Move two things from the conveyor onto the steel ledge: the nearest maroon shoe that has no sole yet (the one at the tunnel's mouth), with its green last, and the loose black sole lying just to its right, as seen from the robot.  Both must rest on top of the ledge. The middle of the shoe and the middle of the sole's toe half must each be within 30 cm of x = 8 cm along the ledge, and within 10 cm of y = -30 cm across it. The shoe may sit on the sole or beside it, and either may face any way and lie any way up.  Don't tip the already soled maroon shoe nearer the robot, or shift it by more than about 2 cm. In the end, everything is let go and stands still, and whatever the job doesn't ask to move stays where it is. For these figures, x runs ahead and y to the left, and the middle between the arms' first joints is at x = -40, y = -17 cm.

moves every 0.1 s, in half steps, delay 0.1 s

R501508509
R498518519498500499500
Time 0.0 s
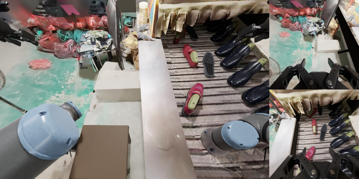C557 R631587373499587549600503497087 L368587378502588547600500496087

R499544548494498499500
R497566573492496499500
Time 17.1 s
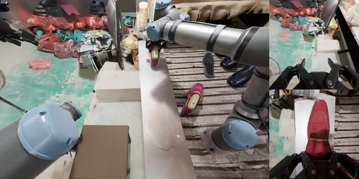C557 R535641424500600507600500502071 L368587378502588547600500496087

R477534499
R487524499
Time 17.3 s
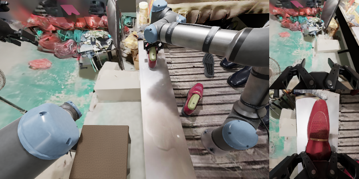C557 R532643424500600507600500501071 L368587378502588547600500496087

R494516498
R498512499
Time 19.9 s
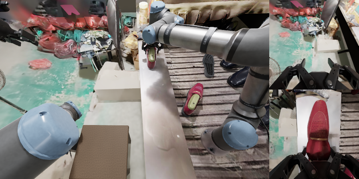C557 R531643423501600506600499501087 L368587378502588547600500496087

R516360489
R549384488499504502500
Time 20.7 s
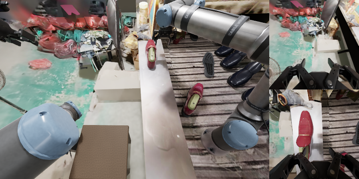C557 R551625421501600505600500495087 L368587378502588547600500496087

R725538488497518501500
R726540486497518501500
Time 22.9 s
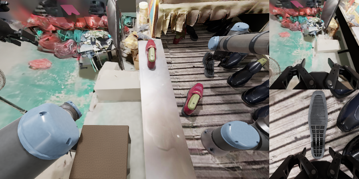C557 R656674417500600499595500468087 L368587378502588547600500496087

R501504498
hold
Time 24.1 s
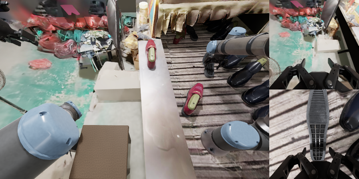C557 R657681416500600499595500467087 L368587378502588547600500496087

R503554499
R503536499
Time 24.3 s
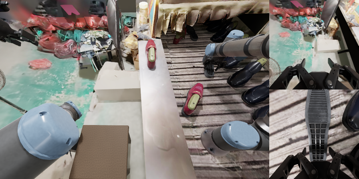C557 R657685416500600499594500467087 L368587378502588547600500496087

R501522498
R501508498500500500460
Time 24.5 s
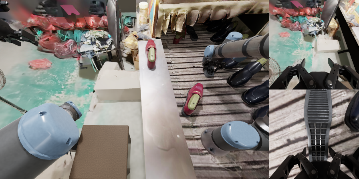C557 R657688416500600499594500467087 L368587378502588547600500496087

R500500500500500500460
R500496500500500500460
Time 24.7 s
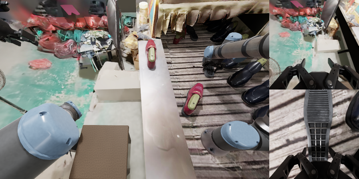C557 R657688415500600499594500467087 L368587378502588547600500496087

hold
R500496500500500500460
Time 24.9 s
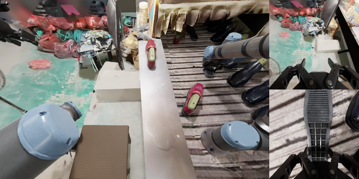C557 R657688415500600499594500467074 L368587378502588547600500496087

R500496500500500500460
R500496500500500500460
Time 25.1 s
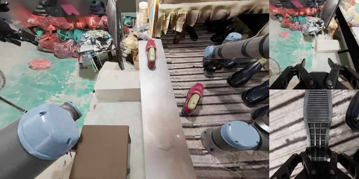C557 R657688415500600499594500467071 L368587378502588547600500496087

R501498503500500500460
R501498503
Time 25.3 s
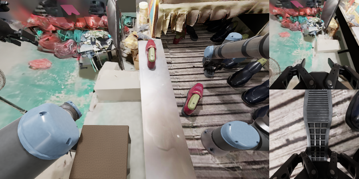C557 R657688415500600499594500467071 L368587378502588547600500496087

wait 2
R501488503
R501478503
R500448500
R500420500
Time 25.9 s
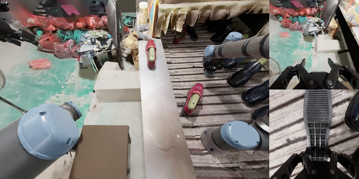C557 R657687415500600499594500467071 L368587378502588547600500496087

R497382497
R492352494
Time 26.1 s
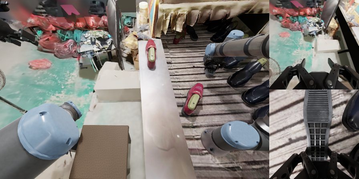C557 R657683415500600499594500467071 L368587378502588547600500496087

R489344491
R485348489
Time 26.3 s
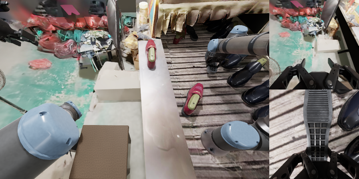C557 R657675415500600499594500467071 L368587378502588547600500496087

R485376489
R486404492
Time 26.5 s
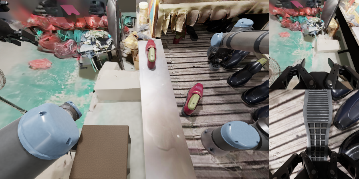C557 R656665415500600499594500467071 L368587378502588547600500496087

R490438493
R493462497
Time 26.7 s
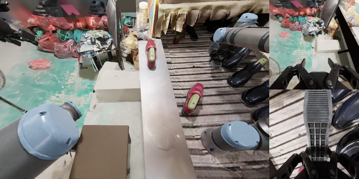C557 R655659414500600499594500467071 L368587378502588547600500496087

R496480498
R497490501
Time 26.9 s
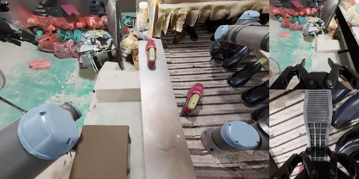C557 R655656414500600499594500467071 L368587378502588547600500496087

R497496501
hold
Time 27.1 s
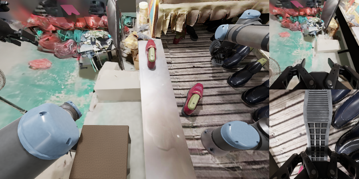C557 R655656414500600499594500467071 L368587378502588547600500496087

hold
R490494493
R482490486
R458480462500496500490
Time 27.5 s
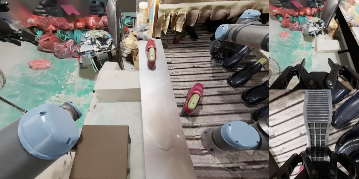C557 R655655414500600499594500467071 L368587378502588547600500496087

R437472440500492500490
R407460412500488500490
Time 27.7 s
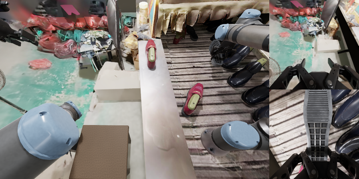C557 R653654412500600499595500468071 L368587378502588547600500496087

R384452391500486500490
R366452372500484500490
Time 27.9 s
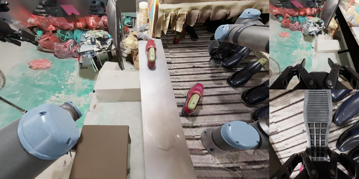C557 R648652408500600500595500470071 L368587378502588547600500496087

R353454360500482500490
R348462354500482500490
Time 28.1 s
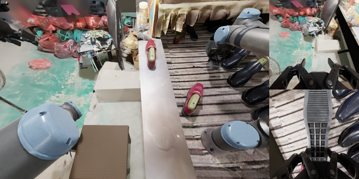C557 R640648401500600500596500473071 L368587378502588547600500496087

R343470349500482500490
R342480347500482500490
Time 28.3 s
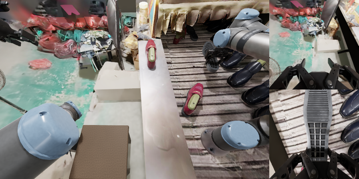C557 R630645392500600500597500477071 L368587378502588547600500496087

R342488347500484500490
R340496346500484500490
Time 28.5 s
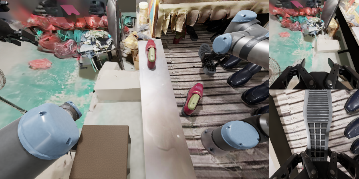C557 R621644383500600500598500480071 L368587378502588547600500496087

R343500345498484499490
R343504345498484499490
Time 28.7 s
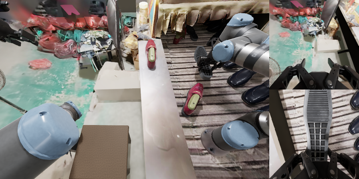C557 R611643374500600500599500483071 L368587378502588547600500496087

R343506345498484499490
R343508345500484500490
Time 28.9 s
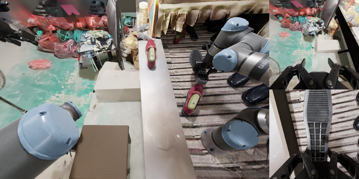C557 R601643365500600500599500487071 L368587378502588547600500496087

R342508347500484500490
R338508350500484500490
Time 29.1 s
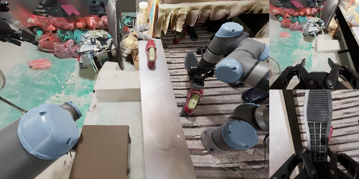C557 R591643356500600500600500490071 L368587378502588547600500496087

R337506353500484500490
R328506363500486500490
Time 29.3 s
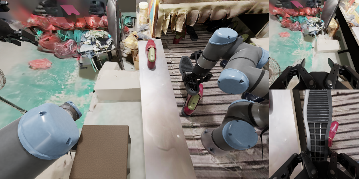C557 R581643347499600500600501493071 L368587378502588547600500496087

R323508371500486500490
R315508394499490497490
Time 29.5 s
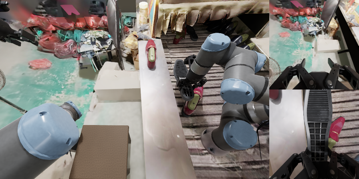C557 R571643339499600500600501497071 L368587378502588547600500496087

R309508413501492498490
R317512439
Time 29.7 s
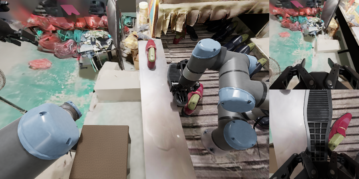C557 R560644332500600500600500499071 L368587378502588547600500496087

R330518459
R363532474
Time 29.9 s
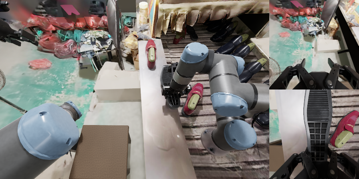C557 R549644328500600500600500500071 L368587378502588547600500496087

R392544484
R428546491
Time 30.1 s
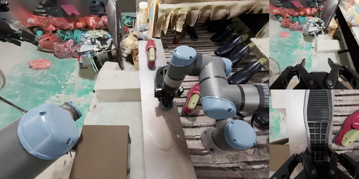C557 R540646326500600500600500501071 L368587378502588547600500496087

R454544495
R475532498
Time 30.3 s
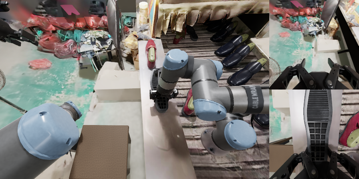C557 R535649326500600500600500501071 L368587378502588547600500496087

R487524499
R494516499
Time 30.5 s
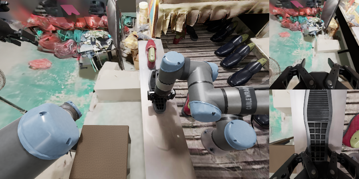C557 R533650325500600500600500501071 L368587378502588547600500496087

R498510499
R500506500
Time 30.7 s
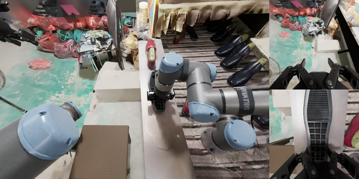C557 R533651325500600500600500501071 L368587378502588547600500496087

R500504500
R500504500
